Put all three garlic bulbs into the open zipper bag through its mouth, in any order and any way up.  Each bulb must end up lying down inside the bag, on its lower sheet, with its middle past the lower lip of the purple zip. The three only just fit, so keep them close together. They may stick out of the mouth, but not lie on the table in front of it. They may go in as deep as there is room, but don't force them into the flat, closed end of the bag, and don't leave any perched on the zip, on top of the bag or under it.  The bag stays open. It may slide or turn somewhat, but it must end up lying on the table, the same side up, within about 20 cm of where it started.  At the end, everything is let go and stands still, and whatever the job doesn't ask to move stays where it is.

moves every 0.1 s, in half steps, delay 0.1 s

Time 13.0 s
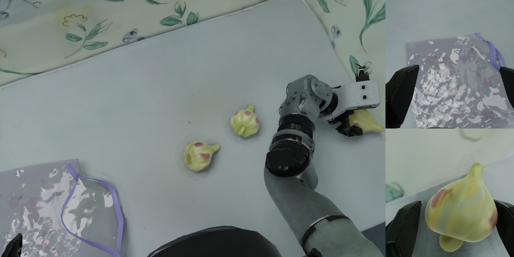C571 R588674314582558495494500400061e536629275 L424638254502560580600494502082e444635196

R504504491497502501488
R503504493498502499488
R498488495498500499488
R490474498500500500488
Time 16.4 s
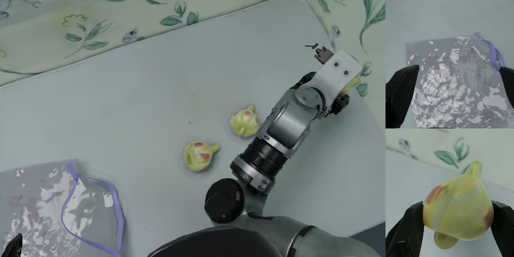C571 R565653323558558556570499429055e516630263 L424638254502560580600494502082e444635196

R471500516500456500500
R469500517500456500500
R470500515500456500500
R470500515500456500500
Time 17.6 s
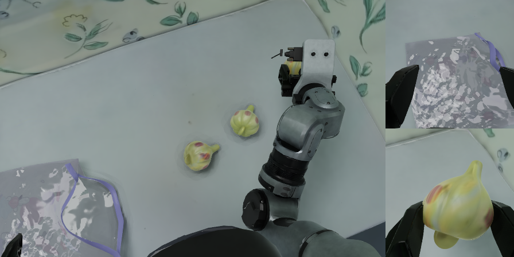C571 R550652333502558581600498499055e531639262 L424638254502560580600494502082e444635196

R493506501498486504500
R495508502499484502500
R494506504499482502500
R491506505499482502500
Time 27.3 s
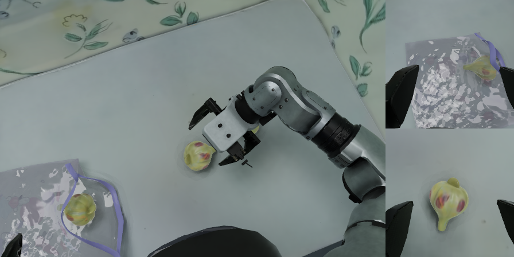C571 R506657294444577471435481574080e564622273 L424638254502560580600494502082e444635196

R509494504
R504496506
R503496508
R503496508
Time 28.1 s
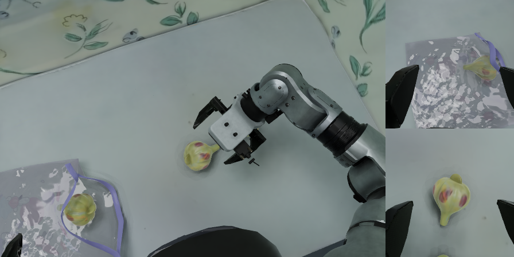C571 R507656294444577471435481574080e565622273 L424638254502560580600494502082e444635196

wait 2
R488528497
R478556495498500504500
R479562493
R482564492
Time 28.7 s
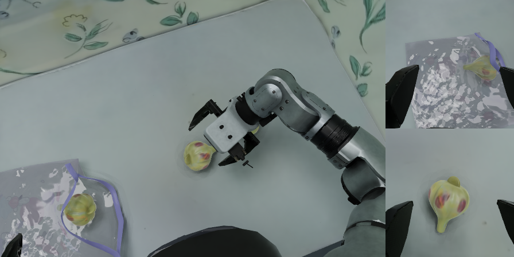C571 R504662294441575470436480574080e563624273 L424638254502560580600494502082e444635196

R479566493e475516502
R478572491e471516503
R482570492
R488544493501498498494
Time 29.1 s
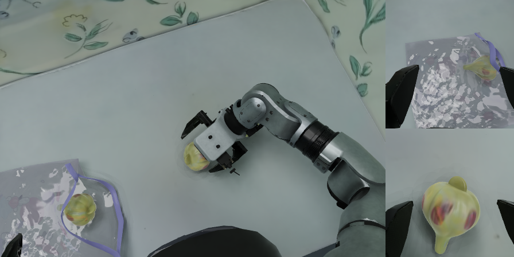C571 R500673293441575471437480575080e559627273 L424638254502560580600494502082e444635196

R497522497501498498494
R499506497501496498488
R500504496501496498488
R498502495501496498488
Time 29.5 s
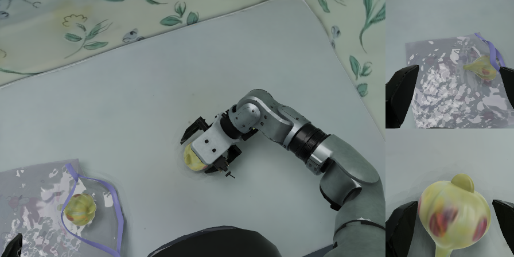C571 R499675293442576471437480575066e557628273 L424638254502560580600494502082e444635196

R498504495501498498488
R500502496500498500488
R499502497500500500488
R503486499500500500488
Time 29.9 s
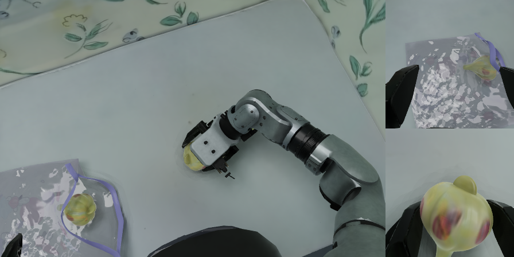C571 R499676292442576470436480574056e557628273 L424638254502560580600494502082e444635196

R504472502500500500488
R508438506498500499494
R509412510499502502494
R508394512498502504494
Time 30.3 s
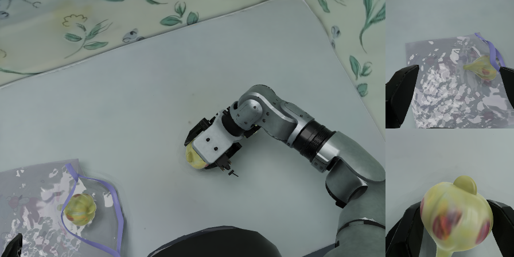C571 R501667293444577471435481574055e560625274 L424638254502560580600494502082e444635196

R507392509498500504504
R504428506
R501464503e508478506
R497490501e503488503
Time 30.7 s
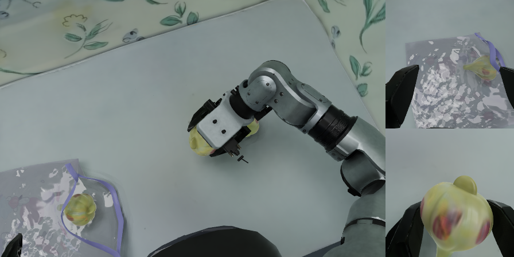C571 R502655295443577470435480573055e563619276 L424638254502560580600494502082e444635196

R499494502
hold
R498494504
R498496504
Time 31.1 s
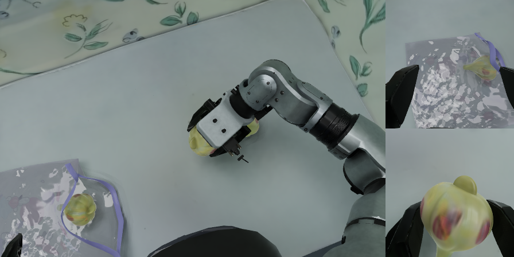C571 R502654294443576470435481573055e563618276 L424638254502560580600494502082e444635196

R498496504
R499498502
R499498502
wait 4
R488502497497502503500e495502502
R452504484490504509500e477510508
R408510461477504512500e451518514
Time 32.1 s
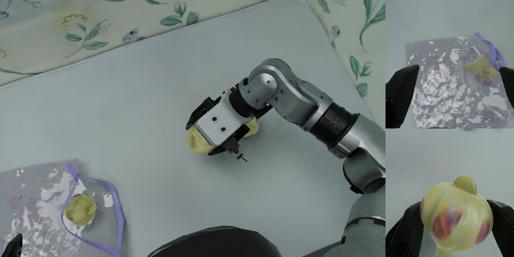C571 R499653294440574470437479575055e560619277 L424638254502560580600494502082e444635196

R374516437468506513500e426522516
R365524420467506506500e411518514
R373532406471504496500e407514508
R393538404477502488500e410508501
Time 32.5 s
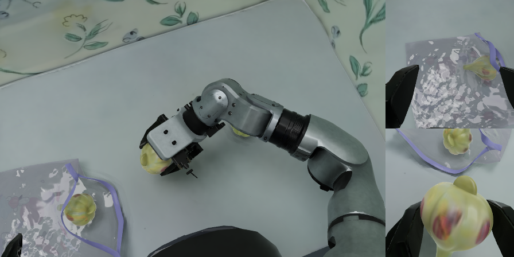C571 R474655281434563459439488578055e547622279 L424638254502560580600494502082e444635196

R423538415485500485500e427502497
R457532442493500486500e451500497
R484522471498500490500e479500498
R498512488
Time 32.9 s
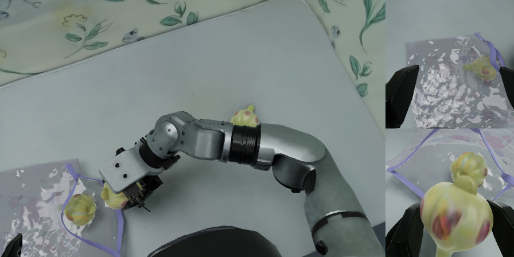C571 R464659270438564455439496579055e537622279 L424638254502560580600494502082e444635196

R501504494
R499502493
R499502493
R499502493
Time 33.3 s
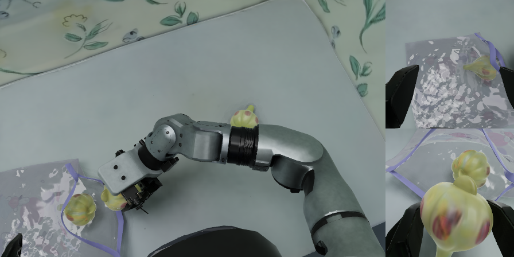C571 R464660270438564455439497579055e536622279 L424638254502560580600494502082e444635196

R500502496
hold
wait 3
R485518480507498494500
R472536460515496491500
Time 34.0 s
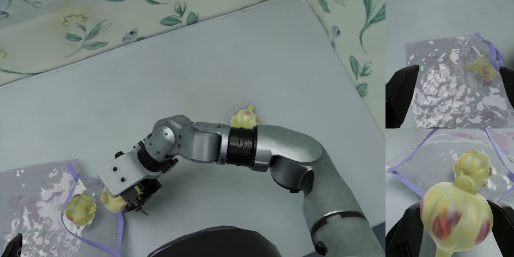C571 R463660269439565455438497579055e534623278 L424638254502560580600494502082e444635196

R464546456515496489500
R467548466515498489500
R464542478510502491500
R463536484507502494500
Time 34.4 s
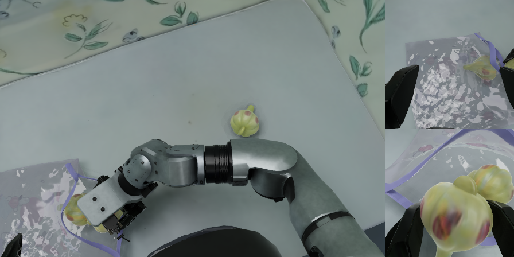C571 R455667260444571458435494576055e526624275 L424638254502560580600494502082e444635196

R463530491504504495500
R463526491
R468524493
R475522498
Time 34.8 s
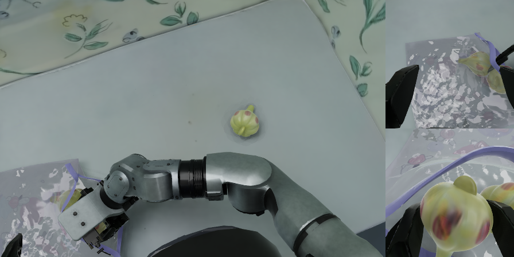C571 R448671256445572459436494576055e518624270 L424638254502560580600494502082e444635196

R486516503
R497510503
R502504501500498500514
R502504501500498500512
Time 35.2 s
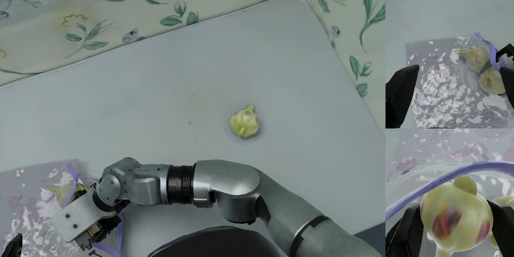C571 R446672257444573460436494577060e515624268 L424638254502560580600494502082e444635196

R502504501500500500507
R502504501
R502502496
R503504499
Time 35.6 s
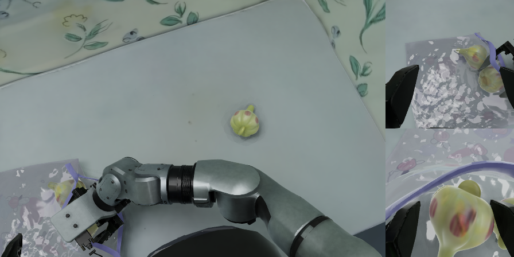C571 R446672257444573460436494577066e516624268 L424638254502560580600494502082e444635196

R516486509
R527468518
R537454520
R536446518
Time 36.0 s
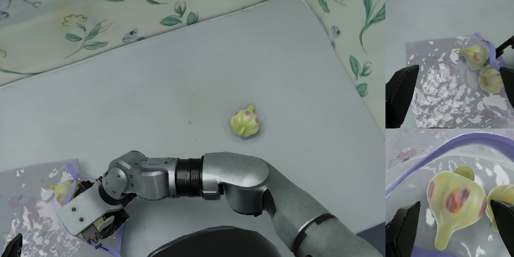C571 R451669260445574461437493577066e521623272 L424638254502560580600494502082e444635196

R546442520489502506507
R556440526483506508507
R548450521483506508512
R531460509486502507509
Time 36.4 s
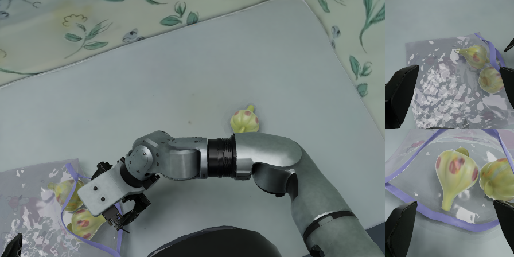C571 R461662267442571459440497580077e531622278 L424638254502560580600494502082e444635196

R519472506491502507500
R516478509493504506500
R510480507493502506500
R508480506493502506500
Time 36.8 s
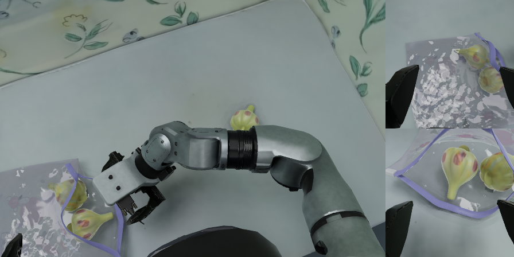C571 R464659267441568457440499580081e536621279 L424638254502560580600494502082e444635196

R508482508494502504500
R508482508496502505500
R508484508496502505500
R506486507496502505500
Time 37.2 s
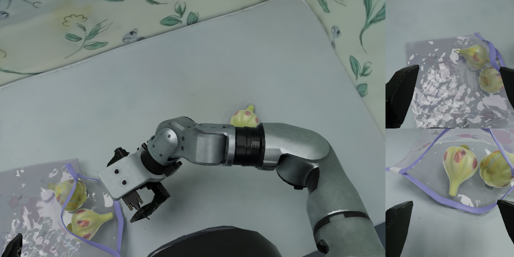C571 R467657268440567456441500581081e538621280 L424638254502560580600494502082e444635196

R501488503496502505500
R497488501
R497490503
R498492504
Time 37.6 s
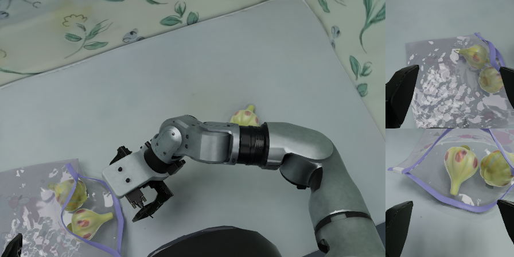C571 R467657268439565455441501581081e539621280 L424638254502560580600494502082e444635196

R498492506
R497494503
R497496501
hold
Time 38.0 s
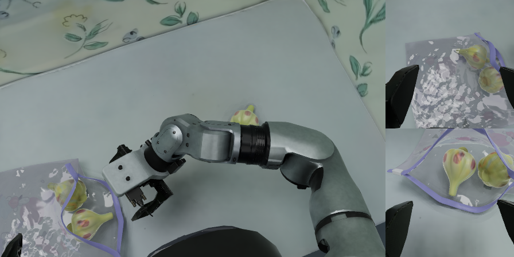C571 R467656269438565455442501581081e540621280 L424638254502560580600494502082e444635196

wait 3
R498498499e500500500
R494496499498504504500e501504498
R487494501496510509500e504512495
R480488500494518513500e506518492
R475482502495524517500e507522488
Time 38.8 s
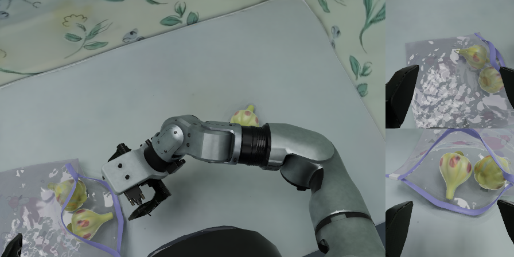C571 R465655269433561457446500584081e540623279 L424638254502560580600494502082e444635196

R473476508493530521500e511526485
R473472517491536522500e512530481
R475468524490542524500e511534479
R481468535490548524500e514536473
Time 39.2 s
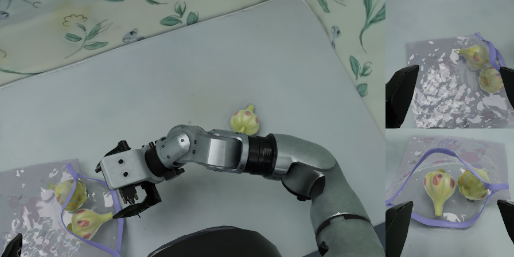C571 R460651272418549471466499594081e543628276 L424638254502560580600494502082e444635196

R490468544490554524500e517536470
R502468555491558522500e518536468
R516470564490562518500e518536464
R530476572489566515500e517536460
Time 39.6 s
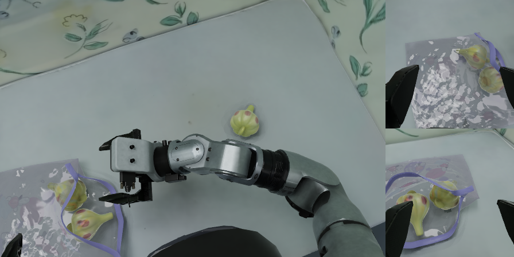C571 R460647282407537501502504600081e546635270 L424638254502560580600494502082e444635196

R547484577489568510500e519534456
R565494578491570507500e520532454
R582502577490572502500e521530452
R596508570492572499500e521528450
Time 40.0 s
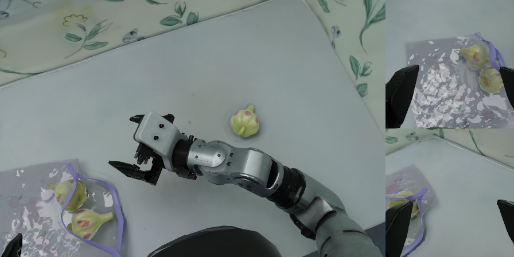C571 R472647296415534539546512588081e549641261 L424638254502560580600494502082e444635196

R610514563492570494500e519524450
R619520551493568491500e519520450
R624522540492566488500e518516449
R624522525493562486500e517514451
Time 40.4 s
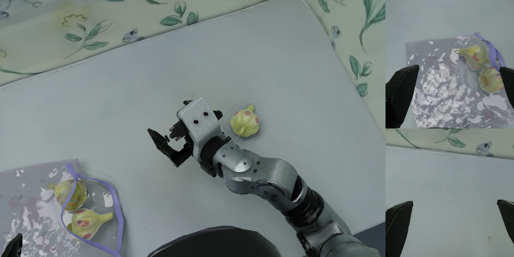C571 R493650307442540571580514558081e553645252 L424638254502560580600494502082e444635196

R623522513494556484500e515510454
R616520504494550482500e514508456
R605516495496544483500e510506461
R590514488496536483500e508504466
